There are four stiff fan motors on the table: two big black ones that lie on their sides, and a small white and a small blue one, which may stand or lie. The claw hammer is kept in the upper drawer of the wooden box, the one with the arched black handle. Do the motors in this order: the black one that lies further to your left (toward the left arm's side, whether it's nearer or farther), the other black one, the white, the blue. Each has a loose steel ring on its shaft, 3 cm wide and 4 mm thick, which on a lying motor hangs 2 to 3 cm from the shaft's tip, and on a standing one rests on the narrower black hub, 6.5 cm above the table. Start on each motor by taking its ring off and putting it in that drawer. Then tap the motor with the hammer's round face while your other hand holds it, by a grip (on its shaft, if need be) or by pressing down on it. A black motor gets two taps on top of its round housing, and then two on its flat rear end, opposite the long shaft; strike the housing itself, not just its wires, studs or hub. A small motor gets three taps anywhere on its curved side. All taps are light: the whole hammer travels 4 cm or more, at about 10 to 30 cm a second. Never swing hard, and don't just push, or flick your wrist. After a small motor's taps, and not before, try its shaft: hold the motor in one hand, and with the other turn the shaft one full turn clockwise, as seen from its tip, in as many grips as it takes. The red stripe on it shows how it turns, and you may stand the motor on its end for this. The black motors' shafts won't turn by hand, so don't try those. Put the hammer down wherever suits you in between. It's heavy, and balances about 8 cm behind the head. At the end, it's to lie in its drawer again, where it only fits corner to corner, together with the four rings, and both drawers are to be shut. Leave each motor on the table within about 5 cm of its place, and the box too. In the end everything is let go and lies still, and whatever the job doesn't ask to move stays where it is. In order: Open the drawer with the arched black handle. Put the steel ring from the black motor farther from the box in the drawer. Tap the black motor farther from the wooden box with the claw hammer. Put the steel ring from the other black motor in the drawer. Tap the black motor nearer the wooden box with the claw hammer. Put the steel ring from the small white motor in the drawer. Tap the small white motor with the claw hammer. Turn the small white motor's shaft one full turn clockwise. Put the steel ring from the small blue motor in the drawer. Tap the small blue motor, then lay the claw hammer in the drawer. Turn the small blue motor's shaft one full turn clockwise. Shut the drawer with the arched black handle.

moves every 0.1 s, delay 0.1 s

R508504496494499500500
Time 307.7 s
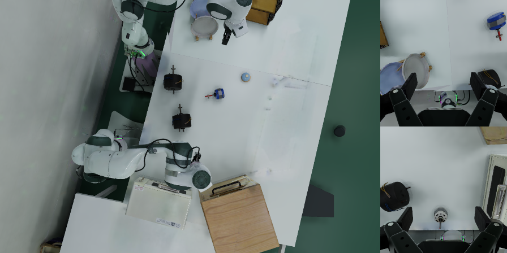C587 R503797213492600502475500403088e396758225 L548802388496600503470502405087e437754414

R516508491488498500500
R533515483476495500500
R547521478467493500500
R558524476462490499479
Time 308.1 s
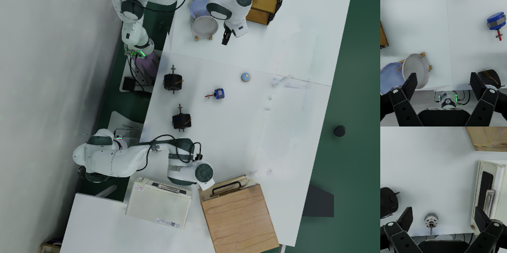C587 R509800207492598483480481404088e399760226 L548802388496600503470502405087e437754414

R563525476461488498479
R564523474462485498462
R562521473463482498478
R558520472464479498476
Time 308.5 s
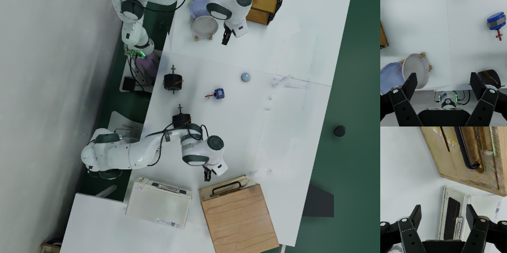C587 R527809200499583444493444417051e408764228 L548802388496600503470502405087e437754414

R555519473465476498491
R546516476469476499493
R538514479473478499500
R526508484480483500500
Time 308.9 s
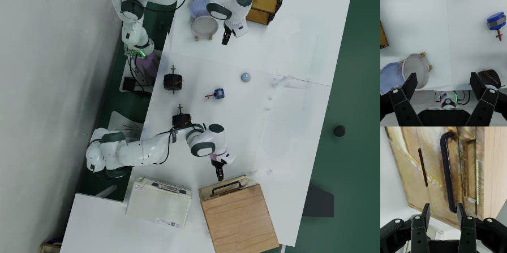C587 R544816193517561422510420440042e413767229 L548802388496600503470502405087e437754414

R517504489485488500500
R509499495491493499500
R504496498495496499500
R502495500497498499500
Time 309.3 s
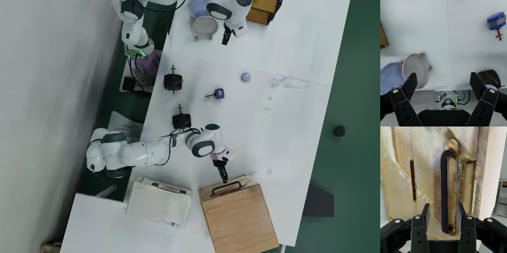C587 R548818190524552418516415450042e413768229 L548802388496600503470502405087e437754414

R501494500498499498500
R500495500
R500495500
R499495500
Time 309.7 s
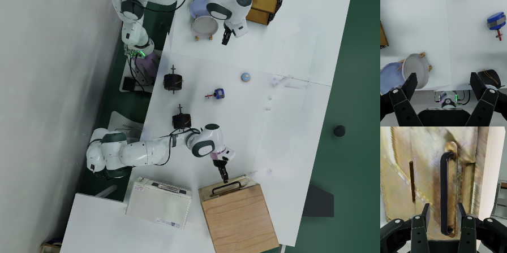C587 R548818190525551418516414451042e413768229 L548802388496600503470502405087e437754414

R498496500
R498498500
hold
hold
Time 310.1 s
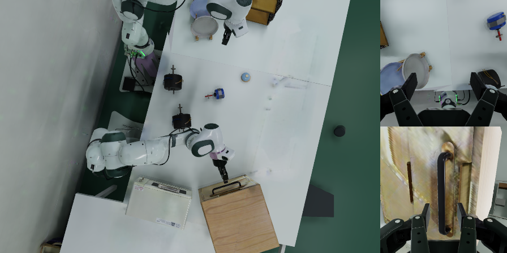C587 R548817190526550418515414452042e413767229 L548802388496600503470502405087e437754414

hold
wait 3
R502503495
R504505490
R506511481
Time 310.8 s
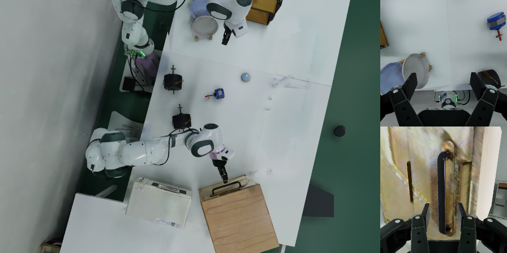C587 R548817189526550417515413452042e413767229 L548802388496600503470502405087e437754414

R509516473
R510519472
R511519473
R510515481
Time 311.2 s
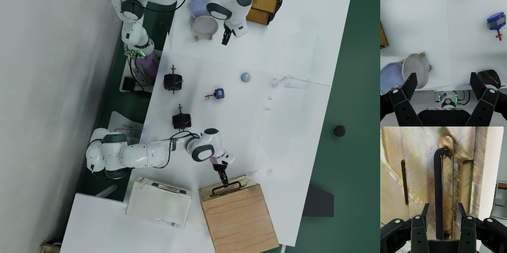C587 R549820182526550417515413453042e413768228 L548802388496600503470502405087e437754414

R509511488
R508506494
R507504497
R507503498
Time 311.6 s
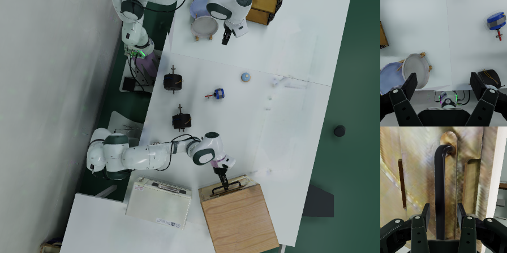C587 R550823179526550417515413453042e415769226 L548802388496600503470502405087e437754414

R506503498
R506503498
R506503498
R506502498500500500460
R506501498500500500460
R505501499500500500460
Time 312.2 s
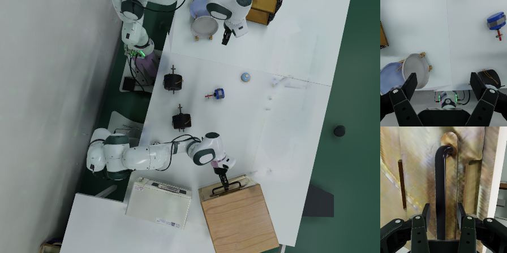C587 R550823179526550417515413453025e415769226 L548802388496600503470502405087e437754414

R503500500501500500475
R503496498500500500486
R503496498500500500486
R503496498500500500486
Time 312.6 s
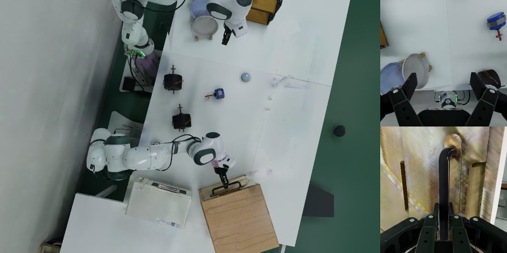C587 R550824179526550417515413452015e416769227 L548802388496600503470502405087e437754414

R503496498
R503496498
R503496498
R503496498
R503496498
R503496498
R503496498
R503496498
R503496498
R503496498
R503496498
R503496498
R503496498
R503496498
R501498504
R499500510
R494500524
R490500538
R484500557
R480500572
R476500583
R475500587
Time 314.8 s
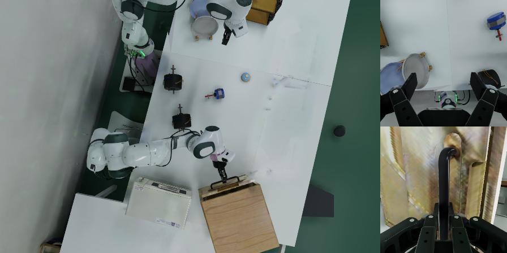C587 R547824192524549416515413453015e414769230 L548802388496600503470502405087e437754414

R475500587502498499490
R476500585502497499490
R476500583502497499490
R477500581502497499490
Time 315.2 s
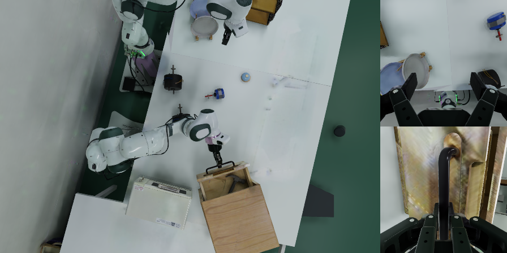C587 R540824213523549416515413454015e412767236 L548802388496600503470502405087e437754414

R477501579502497499490
R478501577502497499490
R481501567502498499490
R484501558502498499490
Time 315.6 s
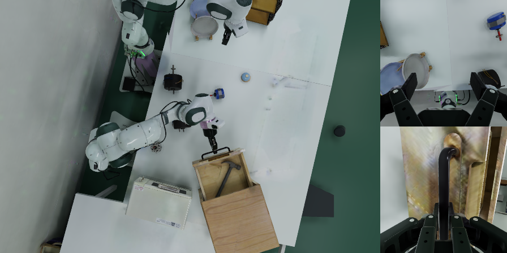C587 R534824232525548416515412454015e411767241 L548802388496600503470502405087e437754414

R488501544
R491501534
R493501526
R494501522
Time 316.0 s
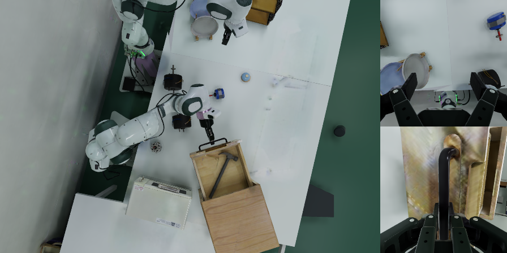C587 R531824242526548416515412454015e410767243 L548802388496600503470502405087e437754414

R495501518
R496501516
R497501514502500501528
R497501514502500501528
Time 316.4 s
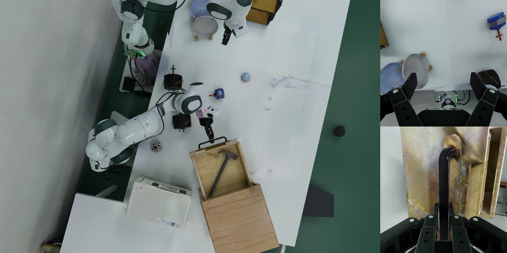C587 R531824243526548416515412454015e410767244 L548802388496600503470502405087e437754414

R497501514502500501528
R496501512502500501517
R494502506501501502505
R493502500
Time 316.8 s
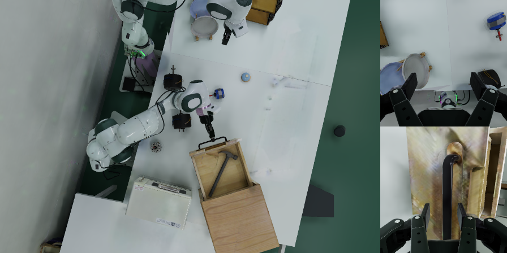C587 R532824247528550418515413452042e411767245 L548802388496600503470502405087e437754414

R494501496
R496500496
R497499496
R498499498
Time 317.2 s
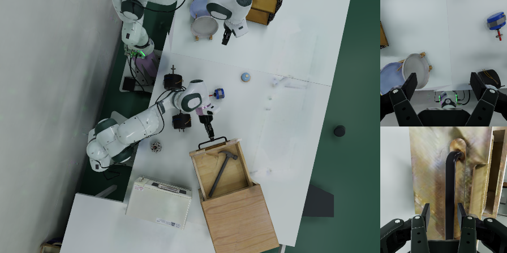C587 R530824246526550417515413452042e411767245 L548802388496600503470502405087e437754414

hold
hold
hold
hold
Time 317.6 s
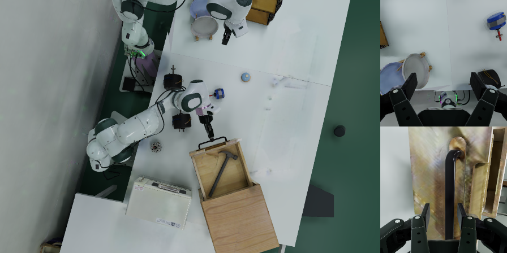C587 R530824246525550417515413452042e411767245 L548802388496600503470502405087e437754414

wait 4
R497494508
R494489516
R484481532504502497500
R475474544507504495500
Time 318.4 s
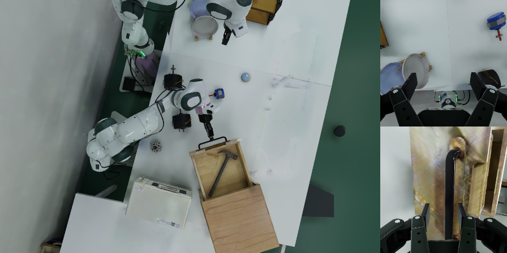C587 R529823250525550417515413452042e410767246 L548802388496600503470502405087e437754414

R461474551514509490500
R451476553520514485500
R446485554524519482500
R445490554526522481500
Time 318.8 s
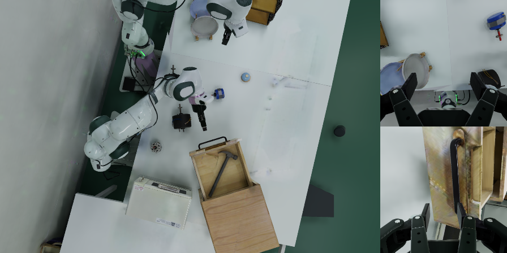C587 R516816266522562425502422437042e404764249 L548802388496600503470502405087e437754414

R447499557526526482500
R449506559526528483500
R454514561525531485500
R457519563525533487500
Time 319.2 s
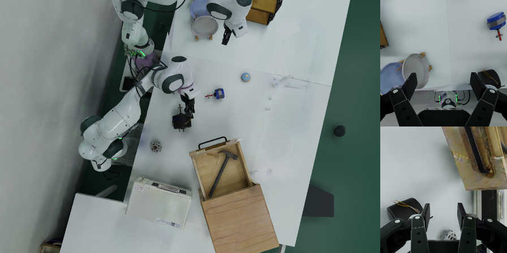C587 R499817285516578440474444421042e398761250 L548802388496600503470502405087e437754414

R462523564523535489506
R466526566522536491506
R472531568520537494509
R477535571519538496500
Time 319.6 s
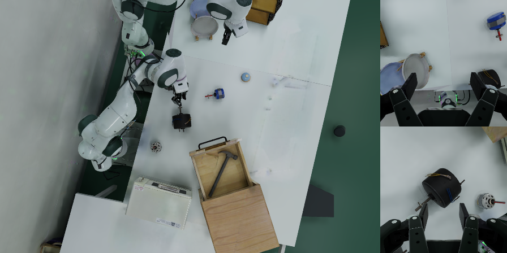C587 R485823304505589456444466424049e398762252 L548802388496600503470502405087e437754414

R482541572517538498500
R485544573516538500500
R488546573514538502500
R490547573512538504500
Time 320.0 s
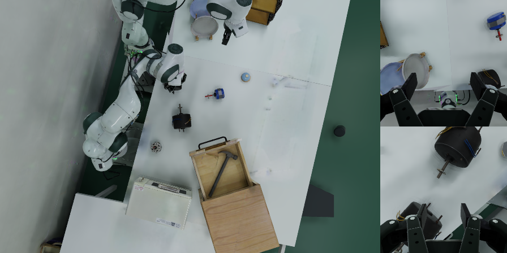C587 R477835325492596472421477443052e404766256 L548802388496600503470502405087e437754414

R493549572510537505500
R496550572509536507500
R500553570508535508500
R503554569506534509500
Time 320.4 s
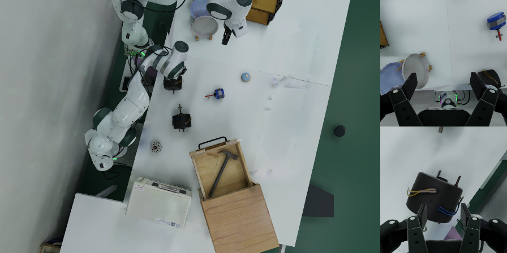C587 R473849345479597486408475469052e412775263 L548802388496600503470502405087e437754414

R506552563505531509500
R508548558504528508500
R509536545503523506500
R510525534502518504500
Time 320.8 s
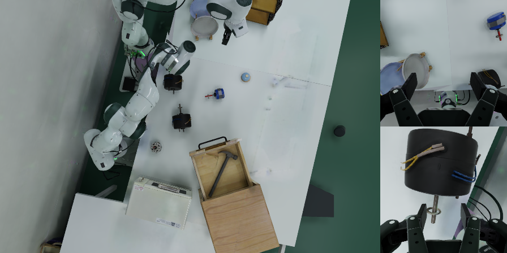C587 R472864361468595496406468491052e419786270 L548802388496600503470502405087e437754414

R509513521501513502500
R509504513501509501500
R508500508500507500500
R507499506500506500500
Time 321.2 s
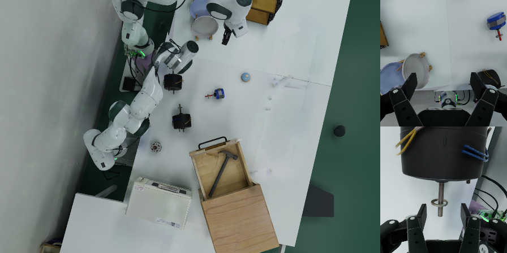C587 R473867365466594499406466496052e422791273 L548802388496600503470502405087e437754414

R505500504499506500500
R504502503499505501500
R503503502499504501500
R502502501
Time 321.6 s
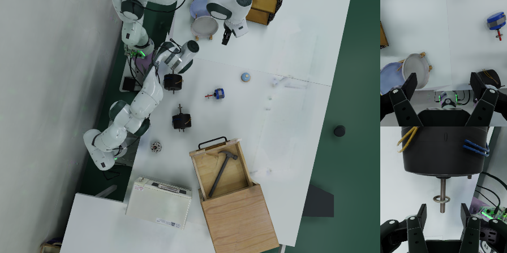C587 R474867366466594500406466500052e422792273 L548802388496600503470502405087e437754414

hold
hold
hold
hold
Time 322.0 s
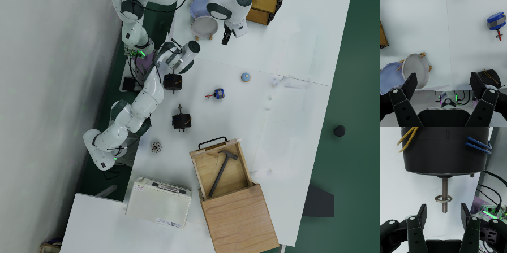C587 R474868366465594500406465501052e423793274 L548802388496600503470502405087e437754414

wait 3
R498506499
R496511499
R492523499
R489533499
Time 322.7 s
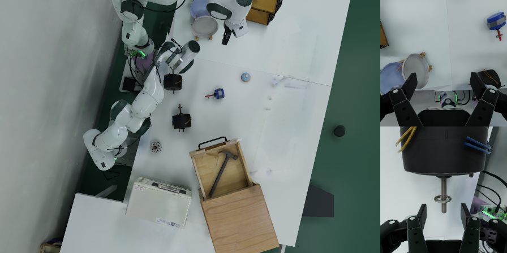C587 R473869366465594499406465501052e423794274 L548802388496600503470502405087e437754414

R488535499
R489532498
R492523498
R494514497
